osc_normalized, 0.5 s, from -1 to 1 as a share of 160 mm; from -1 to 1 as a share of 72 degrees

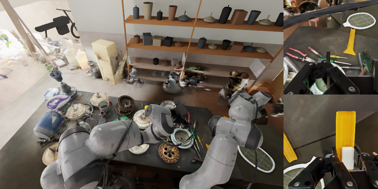R 543 -763 163, 5 12 -99, 94 -35 0, 33. L 394 -293 377, 22 -79 -57, -96 -27 0, 61. Camera -101 -4 1111, 71 2 -71, 3 -100 0

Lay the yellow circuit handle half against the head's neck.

[0.097, -0.250, -0.059, -0.056, 0.024, -0.072, 1.00, -0.024, 0.100, 0.076, 0.000, 0.000, 0.000, -0.39]
